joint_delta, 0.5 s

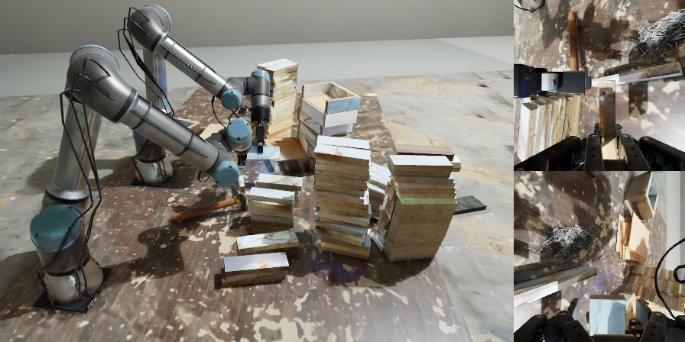R joints 118 -67 110 -156 -44 30, 390 268 159, -10 76 -64, -8 63 77, 75. L joints 95 -86 123 -130 -130 -4, 452 307 150, 8 -63 -77, -11 76 -64, 20. Camera 613 -978 819, -12 85 -51, 99 14 0

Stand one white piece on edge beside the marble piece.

R475453491608469457499 L468460501531639450480
